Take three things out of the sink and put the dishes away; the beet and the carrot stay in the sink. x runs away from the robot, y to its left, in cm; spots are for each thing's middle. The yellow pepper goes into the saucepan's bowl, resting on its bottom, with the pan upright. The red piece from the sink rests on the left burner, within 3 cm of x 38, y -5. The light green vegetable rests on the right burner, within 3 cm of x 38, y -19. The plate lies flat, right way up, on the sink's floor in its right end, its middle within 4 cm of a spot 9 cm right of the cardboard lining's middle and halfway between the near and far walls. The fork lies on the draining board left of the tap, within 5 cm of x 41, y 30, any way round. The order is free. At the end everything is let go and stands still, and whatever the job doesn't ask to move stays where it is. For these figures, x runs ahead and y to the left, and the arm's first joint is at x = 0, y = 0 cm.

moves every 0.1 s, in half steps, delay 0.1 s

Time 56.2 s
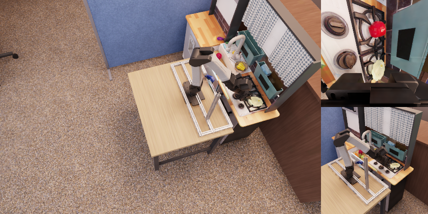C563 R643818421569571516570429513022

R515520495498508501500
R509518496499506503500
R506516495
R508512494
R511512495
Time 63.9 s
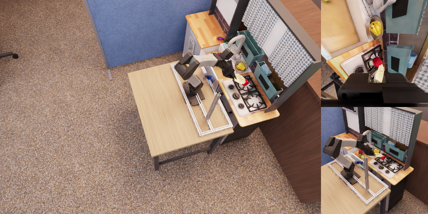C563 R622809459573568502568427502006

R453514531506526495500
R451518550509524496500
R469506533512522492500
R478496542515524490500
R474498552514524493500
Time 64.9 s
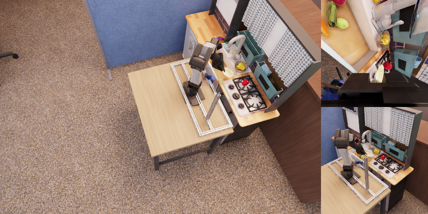C563 R607816479571569487568428488006

R482516560513522500500
R489524556515524504500
R494532561514528507500
R494544567512528512500
R500558564513530518500
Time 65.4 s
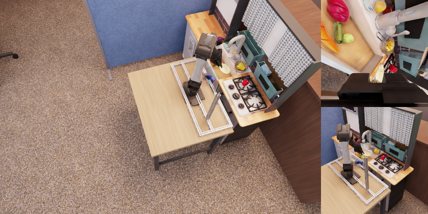C563 R605821492567571478568430477006

R505566557514534524500
R505560544514530524500
R514564533517532525500
R520568528517532527500
R514552520514524524500
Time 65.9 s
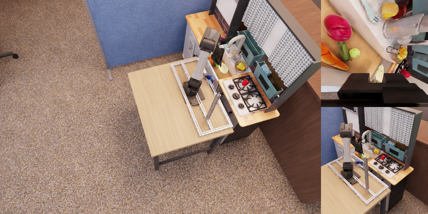C563 R609833503554579470569439461006

R511548508513518523500
R509544505512514521500
R507536505510510517500
R502538504509506514500
R497538508509502509500
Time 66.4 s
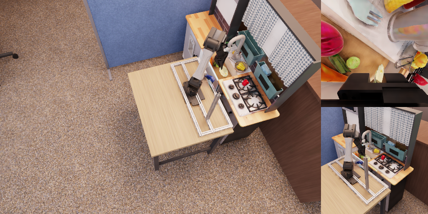C563 R612841504542585468569447451006

R496538506505502506500
R492538497502502508500
R491530495502502508500
R491526495503500507500
R492526493503500505500
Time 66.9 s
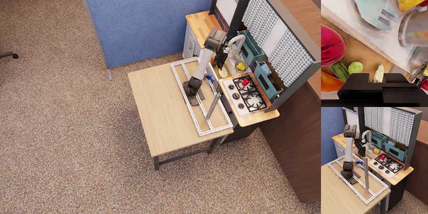C563 R613846506541586470569449449006

R489528490499500507500
R485532483496502511500
R485532483498502510500
R485530483498500510500
R485528483498500510500
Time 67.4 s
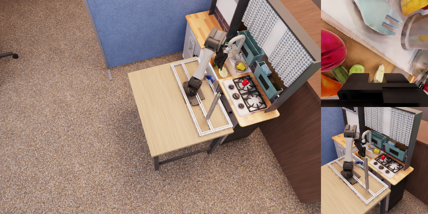C563 R613848507542586471569449448006

R485526483498500510500
R484526481498502510500
R485524483498502510500
R485520483495502509500
R488516484497502508500
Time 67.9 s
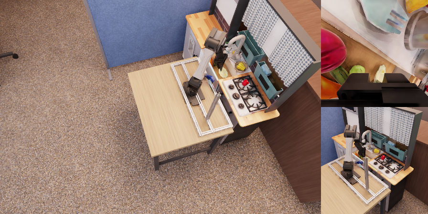C563 R613849506542586471569449448007

R489512487497502508500
R492508493499502507500
R496504497
R498504501
R498504501
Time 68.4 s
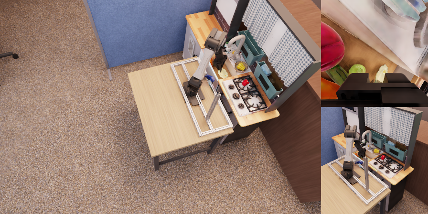C563 R612851505540586470570450449007

hold
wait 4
R498502501501500502515
R498502501501500502515
R501498502499498498509
R509484509501496493500
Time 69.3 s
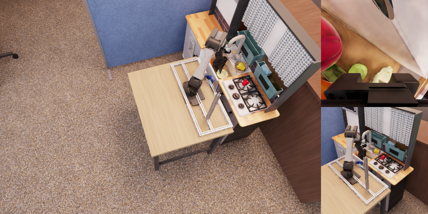C563 R611853504535588469571453447023

R509484509500496491500
R511484508500498491500
R510484506501498493500
R501476515501498493500
R488466526501498493500
R492452535506494495500
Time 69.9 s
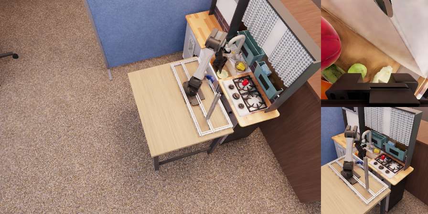C563 R610853503536588468571452449022

R506442546514490493500
R514436540522478490500
R511436532523466489500
R499444516522456490500
R488458499514452493500
